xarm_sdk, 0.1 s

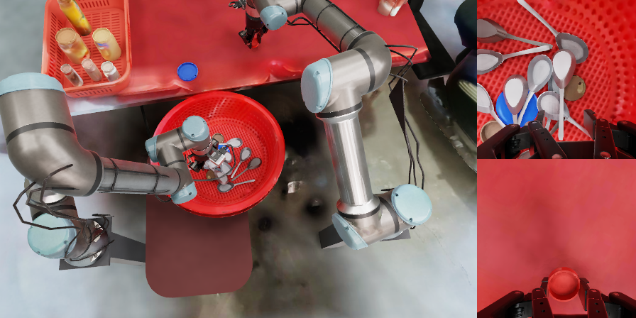R 734 -139 36, 0 0 -100, 49 -87 0, 41. L 272 89 -62, 0 0 -100, -74 68 0, 55. Camera -151 -7 1116, 34 -2 -94, -9 -100 -1
right.set_servo_cartesian([734.1, -138.9, 35.7, 180.0, -0.2, 29.2])
right.set_gripper_position(403)
left.set_servo_cartesian([272.1, 88.5, -61.7, -180.0, -0.3, -132.5])
left.set_gripper_position(534)

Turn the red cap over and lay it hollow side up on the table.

right.set_servo_cartesian([737.9, -139.0, 17.1, 179.5, 0.2, 29.3])
right.set_gripper_position(16)
left.set_servo_cartesian([272.7, 88.8, -62.3, -180.0, -0.2, -132.4])
left.set_gripper_position(529)
